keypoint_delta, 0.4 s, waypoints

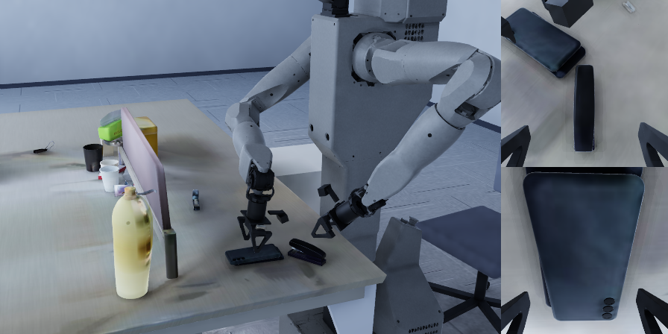R 4 832 1594, -13 99 -5, 32 -1 -95, 89. L 215 767 1564, -61 68 42, 57 0 82, 89. Camera 887, 0 34 94, 100 0 0

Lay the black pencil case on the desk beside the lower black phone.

R496521497499499506504500498 L498499498503500504496499498
